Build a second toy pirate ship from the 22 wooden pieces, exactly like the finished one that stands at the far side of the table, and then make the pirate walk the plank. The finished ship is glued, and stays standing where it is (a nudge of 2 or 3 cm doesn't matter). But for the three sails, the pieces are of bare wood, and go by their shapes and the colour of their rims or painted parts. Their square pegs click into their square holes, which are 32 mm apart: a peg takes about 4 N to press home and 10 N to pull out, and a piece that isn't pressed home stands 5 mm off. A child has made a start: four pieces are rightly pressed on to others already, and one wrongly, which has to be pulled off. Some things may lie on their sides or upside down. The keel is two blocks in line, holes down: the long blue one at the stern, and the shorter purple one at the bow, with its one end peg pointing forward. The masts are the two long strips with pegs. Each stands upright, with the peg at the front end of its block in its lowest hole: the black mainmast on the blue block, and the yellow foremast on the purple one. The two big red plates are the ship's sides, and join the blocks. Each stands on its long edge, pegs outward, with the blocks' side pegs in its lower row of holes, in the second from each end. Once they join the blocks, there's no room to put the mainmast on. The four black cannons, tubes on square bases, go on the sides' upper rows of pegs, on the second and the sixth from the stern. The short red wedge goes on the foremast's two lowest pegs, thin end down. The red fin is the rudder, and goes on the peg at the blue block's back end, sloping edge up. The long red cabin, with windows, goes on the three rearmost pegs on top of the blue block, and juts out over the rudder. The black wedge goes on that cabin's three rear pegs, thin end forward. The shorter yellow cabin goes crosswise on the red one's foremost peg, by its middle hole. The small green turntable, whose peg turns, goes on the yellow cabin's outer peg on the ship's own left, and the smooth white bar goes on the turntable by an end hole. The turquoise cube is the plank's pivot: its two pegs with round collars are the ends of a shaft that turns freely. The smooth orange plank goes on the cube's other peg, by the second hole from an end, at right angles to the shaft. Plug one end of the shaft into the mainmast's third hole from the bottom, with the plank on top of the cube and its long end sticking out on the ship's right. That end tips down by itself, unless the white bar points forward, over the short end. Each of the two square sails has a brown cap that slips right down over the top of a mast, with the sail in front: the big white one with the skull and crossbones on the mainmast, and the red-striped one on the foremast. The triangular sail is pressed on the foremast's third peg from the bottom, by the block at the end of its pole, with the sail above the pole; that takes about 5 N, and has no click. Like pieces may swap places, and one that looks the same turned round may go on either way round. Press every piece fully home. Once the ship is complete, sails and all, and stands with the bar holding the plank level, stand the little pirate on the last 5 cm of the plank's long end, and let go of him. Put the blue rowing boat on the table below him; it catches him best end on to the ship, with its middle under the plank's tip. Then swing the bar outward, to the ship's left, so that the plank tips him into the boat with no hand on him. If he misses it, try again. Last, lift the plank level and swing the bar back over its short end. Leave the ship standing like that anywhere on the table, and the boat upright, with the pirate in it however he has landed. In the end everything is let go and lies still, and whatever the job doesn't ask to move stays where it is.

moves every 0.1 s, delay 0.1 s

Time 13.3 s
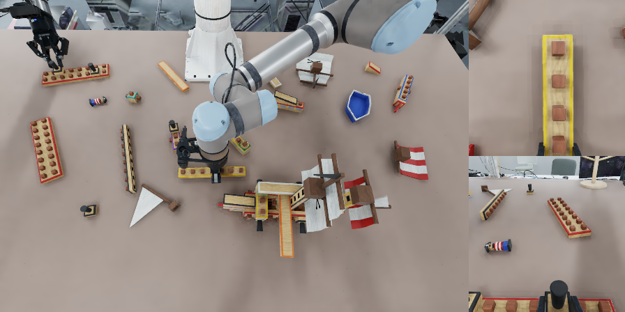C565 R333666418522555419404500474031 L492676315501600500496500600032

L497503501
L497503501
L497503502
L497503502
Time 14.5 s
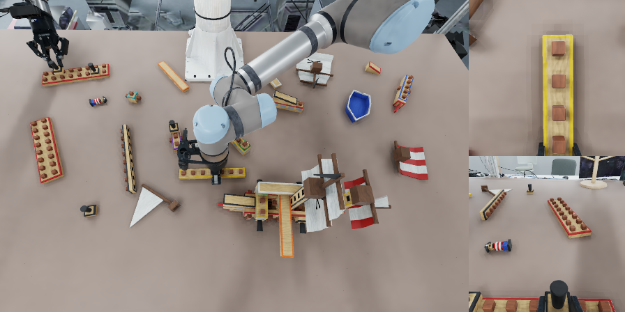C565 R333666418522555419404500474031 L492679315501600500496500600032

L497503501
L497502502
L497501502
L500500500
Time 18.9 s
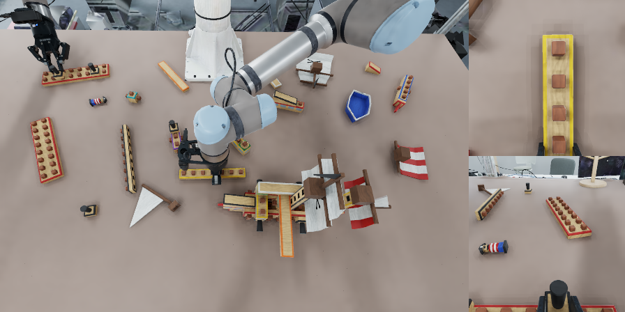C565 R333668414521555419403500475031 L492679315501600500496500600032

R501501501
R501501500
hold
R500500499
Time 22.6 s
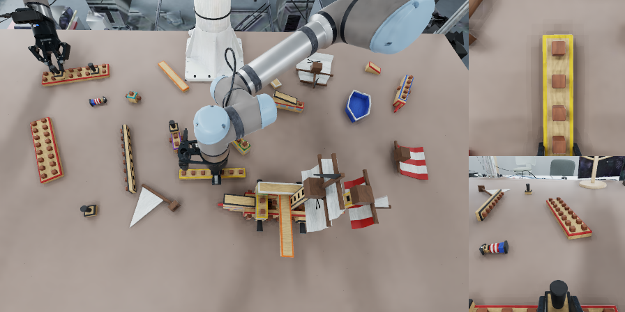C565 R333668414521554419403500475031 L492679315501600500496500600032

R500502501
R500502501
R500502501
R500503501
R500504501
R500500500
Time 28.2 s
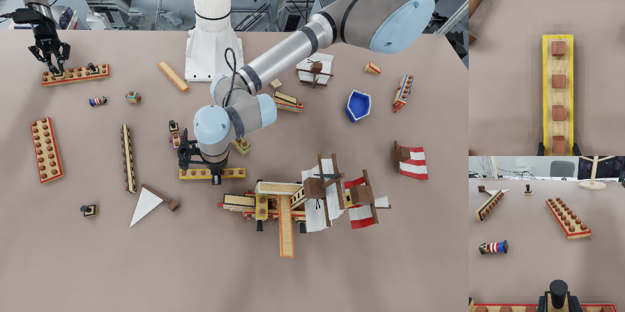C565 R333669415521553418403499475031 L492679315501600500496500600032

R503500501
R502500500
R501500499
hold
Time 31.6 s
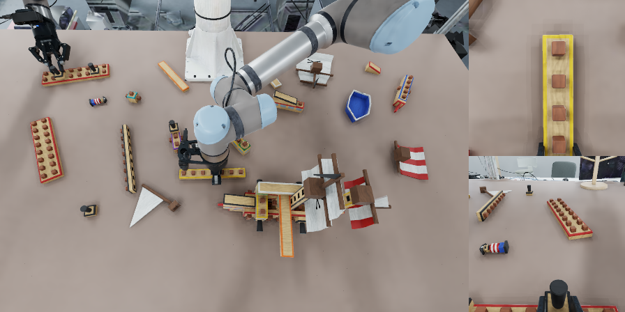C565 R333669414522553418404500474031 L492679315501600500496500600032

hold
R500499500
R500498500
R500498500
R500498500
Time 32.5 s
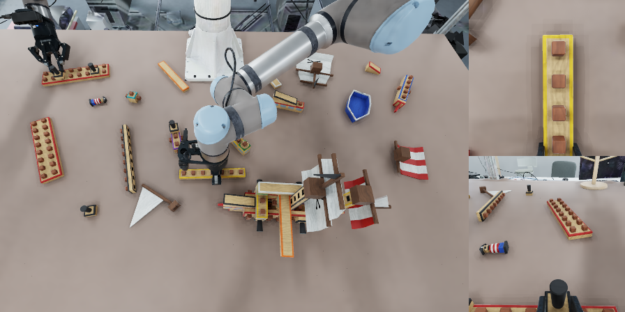C565 R333669414522553418404500474031 L492679315501600500496500600032

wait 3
R499498508499500500490
R497496516499500499490
R495496527
R492497535
R491498538
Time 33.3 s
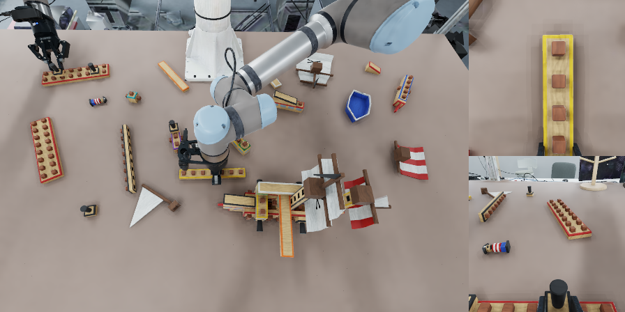C565 R332668417522553418403500474031 L492679315501600500496500600032

R490499539
R492500530
R494500520
R497500512
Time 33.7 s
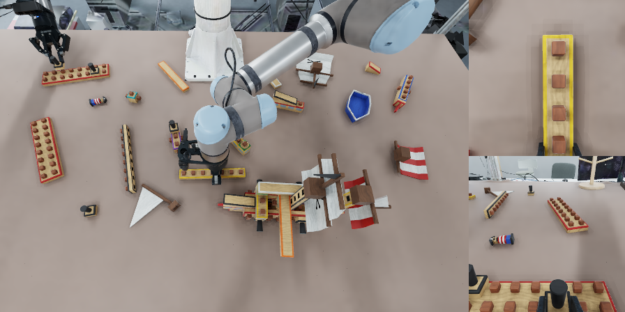C565 R330667426523552418403501474031 L492679315501600500496500600032

R498501506
R499501503
R499501502
hold
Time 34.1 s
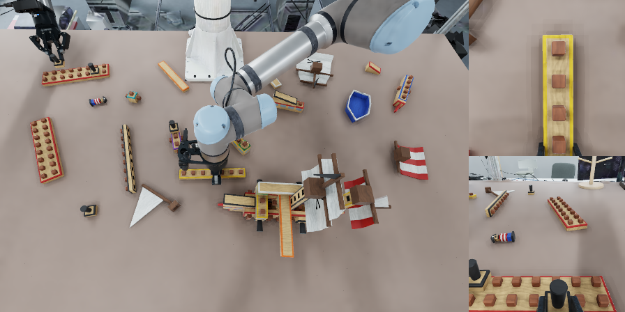C565 R330667428523552418403501474031 L492679315501600500496500600032

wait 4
R501500497
R502500494
R503500491
R504500488
R504501487
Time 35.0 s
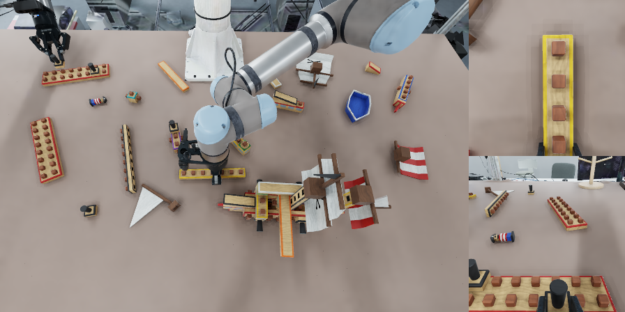C565 R330668427523552418403501474031 L492679315501600500496500600032

R504501487
R504501487500501501490
R504501487
R504500486
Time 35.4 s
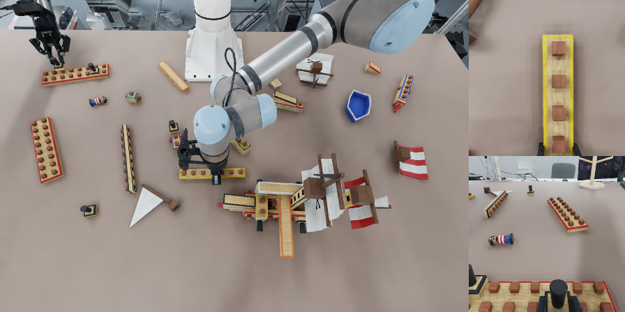C565 R331668424522552418403500474031 L492679315501600500496500600032

R504500486
R504500486
R504500486
R504500487
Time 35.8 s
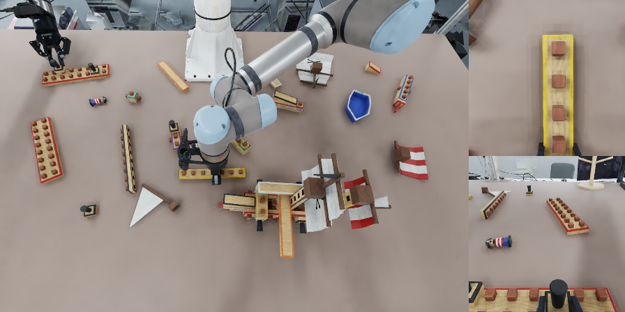C565 R332668421522552418403500475031 L492679315501600500496500600032

R504500487
R503501487
R503501487
R503500489
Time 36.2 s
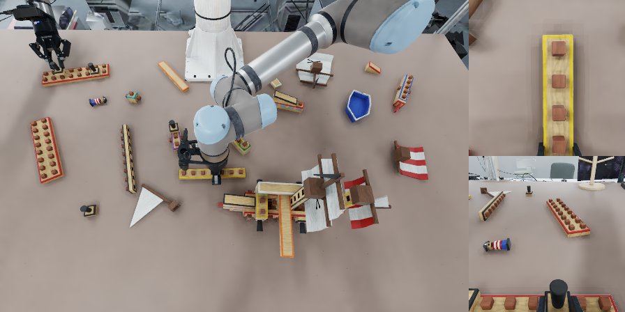C565 R332668418522552418403500475031 L492679315501600500496500600032

R502500491
R502500493500500501490
R502500494
R502500495
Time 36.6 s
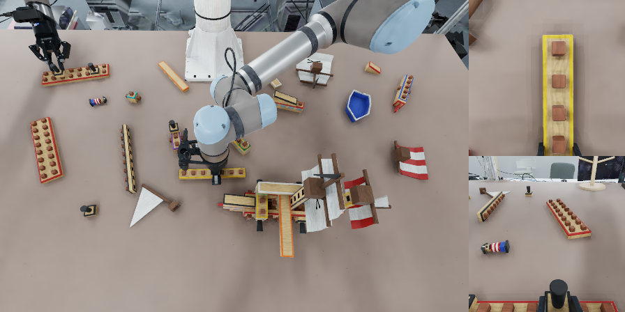C565 R333668416521552418403500475031 L492679315501600500496500600032

R501500496
R501500497
R501499498
hold
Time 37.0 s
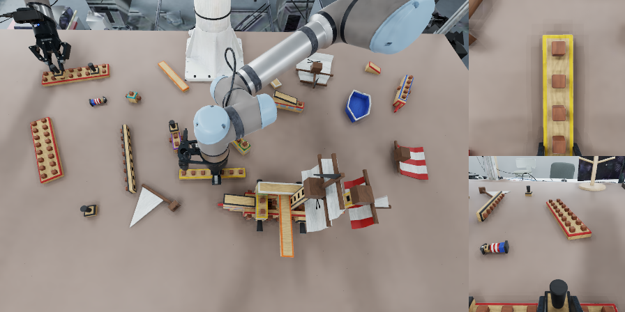C565 R333669415521553418403499475031 L492679315501600500496500600032

R501500499
R500502499
R500503499
R500503500
R500503500
R500503501
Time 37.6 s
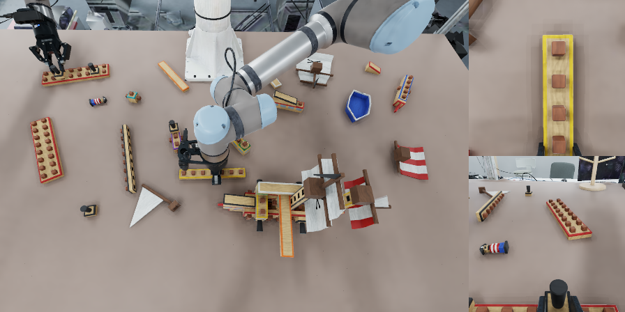C565 R333669414521553418403499475031 L492679315501600500496500600032

R500503501
R499503501
R499503501
R500500500
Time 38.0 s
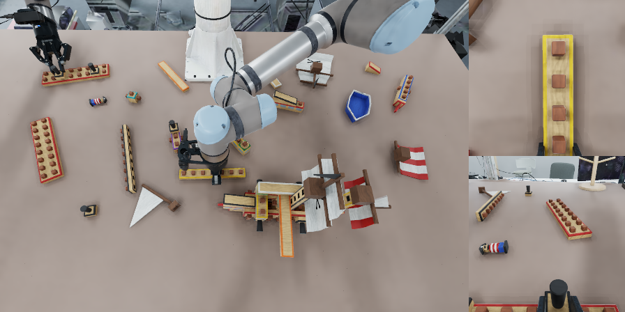C565 R333669414521552417403499475031 L492679315501600500496500600032

hold
R500499500
R500498501
R500498501
R500498500
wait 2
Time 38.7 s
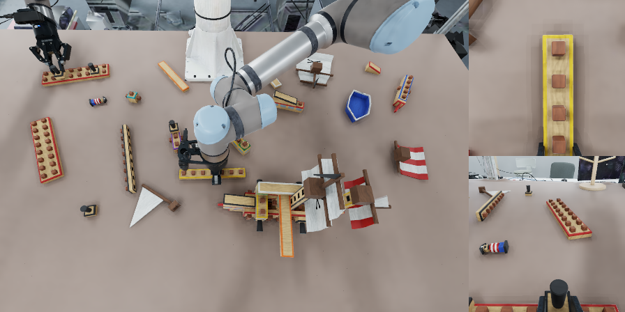C565 R333669414521553418403499475031 L492679315501600500496500600032

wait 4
R500500501
R500500501501500501490
R500501502
R500501502
hold
R501501501
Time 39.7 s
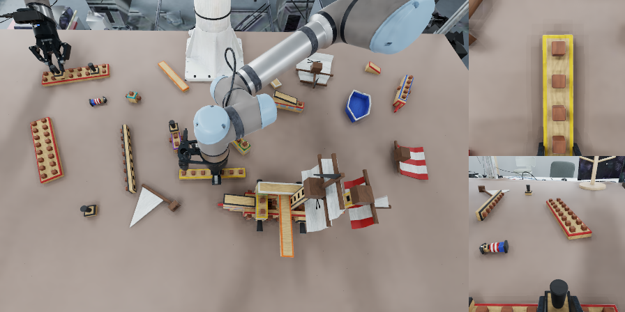C565 R333669415521553418403499475031 L492679315501600500496500600032

hold
R501500499
hold
R500500498
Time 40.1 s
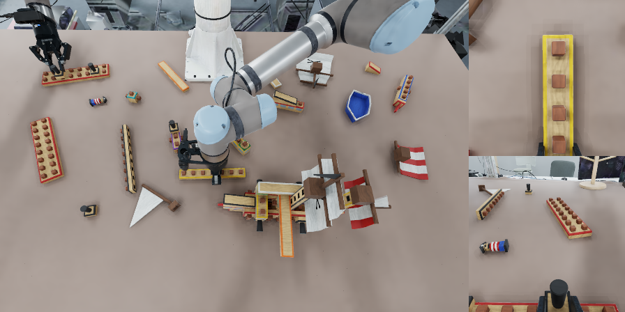C565 R333669415521554418403498475031 L492679315501600500496500600032

R499500498
R499500498
R498500499
R498500500
R499501501
R500501501
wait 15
R500500499501500500490
R500500498
R501500497
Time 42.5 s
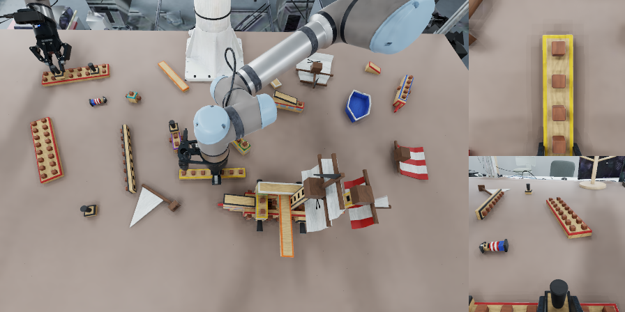C565 R333669415521554418403499475031 L492679315501600500496500600032

R500500498
R499500499
R499500500
R498500502
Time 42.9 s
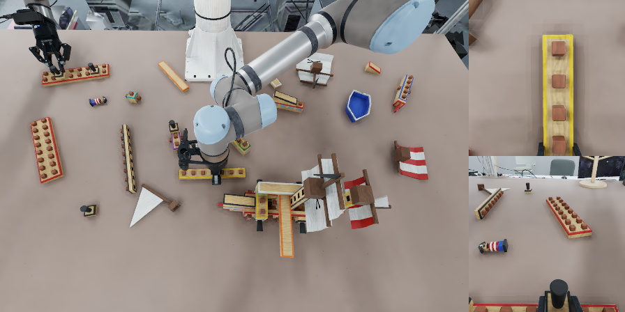C565 R333669414521554419403499475031 L492679315501600500496500600032

R499500503
R500500503
R501501503
R503501502
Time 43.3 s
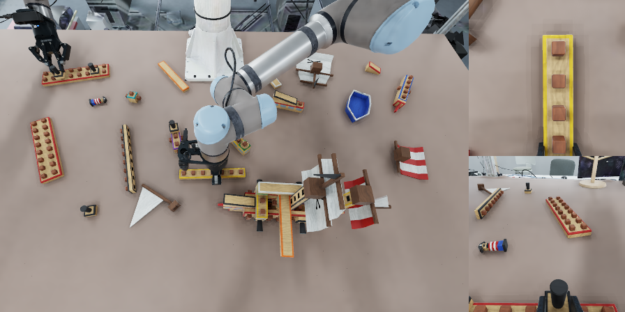C565 R333669415521554419403499475031 L492679315501600500496500600032

R503501501
R503501499
R502500498
R501500498
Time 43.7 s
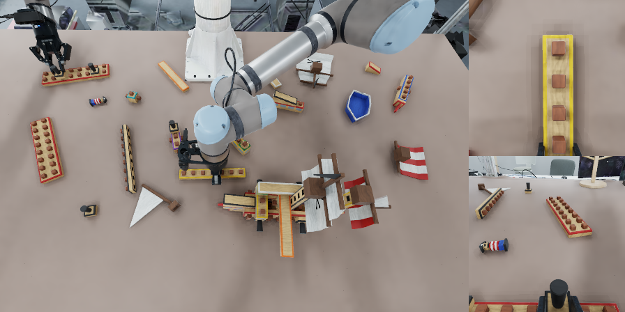C565 R333669415521554418403499475031 L492679315501600500496500600032

R501500498
R500500498
R499500498
R498500498
R498499499
R497499500
R497500501
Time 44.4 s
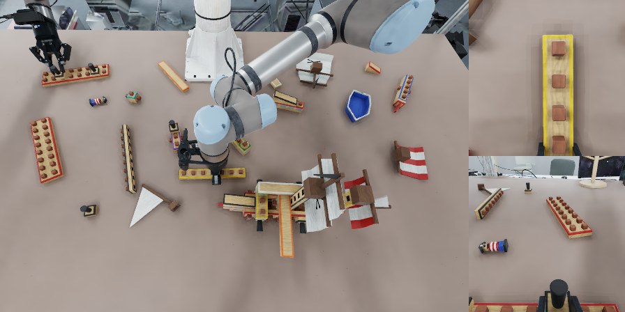C565 R333669414521554419403499475031 L492679315501600500496500600032

R498500502
R498500502
R499500502
R500500502
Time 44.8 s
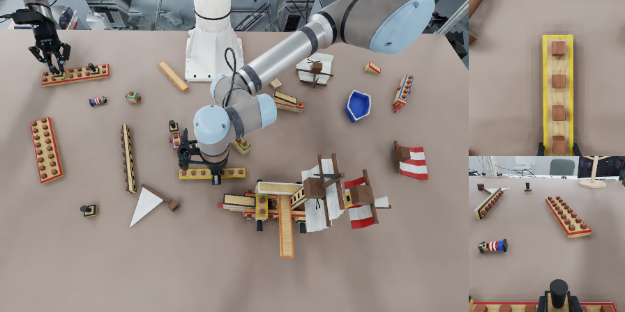C565 R333669414521554419403499475031 L492679315501600500496500600032

R502500501
R502501500
R502501500
hold
hold
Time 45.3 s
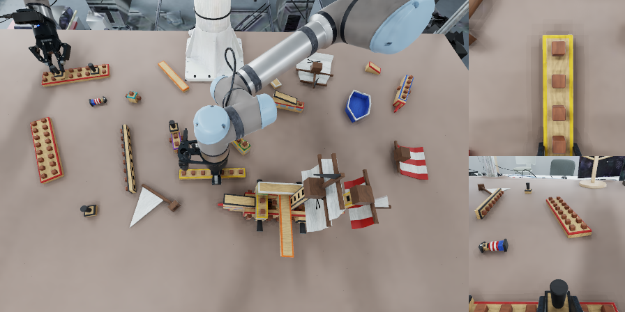C565 R333669415521554419403499475031 L492679315501600500496500600032

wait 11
R500499500
R500498499
R501498499
R501498498500500501490
R501499498
hold
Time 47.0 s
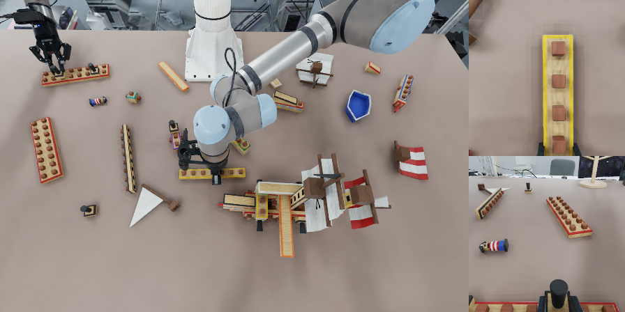C565 R333669415521554419403498475031 L492679315501600500496500600032

R501501498
hold
R500502499
hold
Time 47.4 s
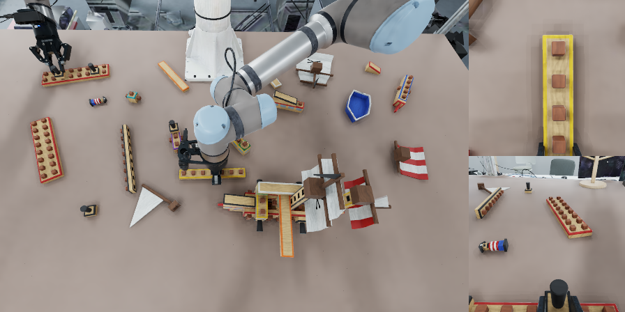C565 R333669414520554419403498475031 L492679315501600500496500600032

hold
R500502500
R500500500
hold
R500499501
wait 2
R501499501
R501499501
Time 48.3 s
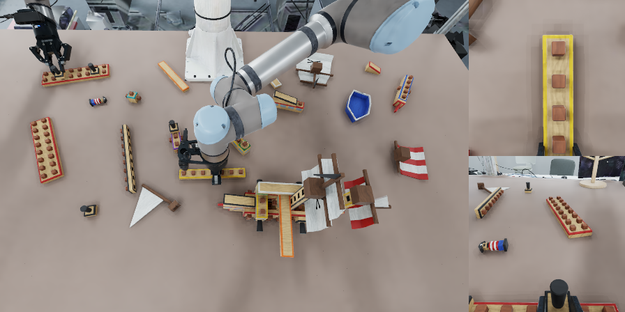C565 R333669414520554419403498475031 L492679315501600500496500600032

R501500502
R502500501
R502500501
R502501500
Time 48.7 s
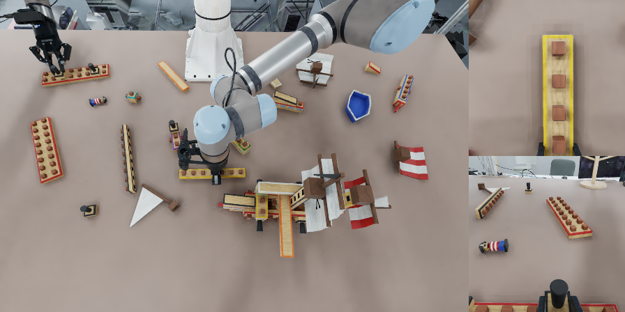C565 R334669414520554419403498475031 L492679315501600500496500600032

R501501499
R500501498
R499501499
R498501499
R497500500
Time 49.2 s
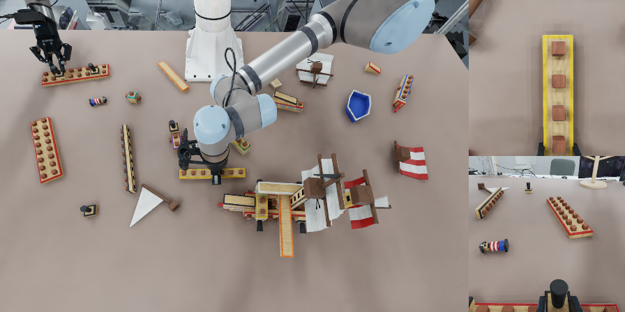C565 R334669414520554419403498475031 L492679315501600500496500600032

R497501501
R497501502
R499501502
R500501503
